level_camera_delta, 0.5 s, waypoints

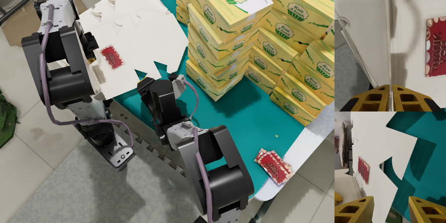R -59 815 427, -36 51 78, 45 83 -33, 34. L -245 782 503, 6 100 3, 90 -7 43, 1. Camera 879, 0 92 39, 100 0 0

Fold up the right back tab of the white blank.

R521514514498519528499 L494502497497496503499
